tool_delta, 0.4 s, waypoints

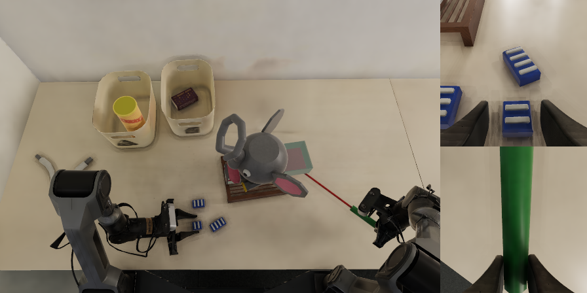R 451 845 132, 6 100 -8, 66 2 75, 18. L -94 891 149, 86 49 14, 16 1 -99, 42. Camera 915, -1 91 42, 100 1 0

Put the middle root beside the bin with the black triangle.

R500500500500500502485 L542465496498505480501
